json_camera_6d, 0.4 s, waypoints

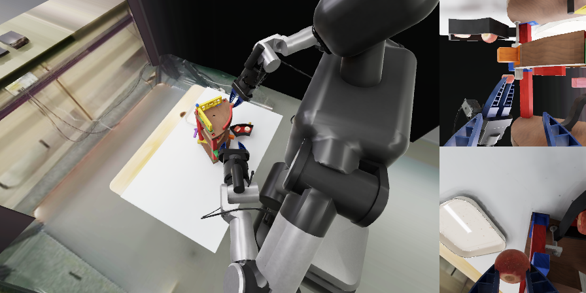R 61 -211 1015, -41 52 75, 56 79 -25, 21. L 52 -13 870, -3 -59 81, -100 2 -2, 54. Camera 910, 0 -51 -86
{"right": {"position": [0.061, -0.211, 1.015], "rotation": [0.721, -0.319, 0.615, 0.561, 0.790, -0.248], "gripper": 0.021}, "left": {"position": [0.052, -0.013, 0.870], "rotation": [0.009, 0.810, 0.586, -1.000, 0.024, -0.019], "gripper": 0.054}}

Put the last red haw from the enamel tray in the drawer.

{"right": {"position": [0.123, -0.170, 0.991], "rotation": [0.621, -0.405, 0.671, 0.676, 0.710, -0.198], "gripper": 0.014}, "left": {"position": [0.052, -0.013, 0.870], "rotation": [0.009, 0.809, 0.587, -1.000, 0.025, -0.019], "gripper": 0.055}}
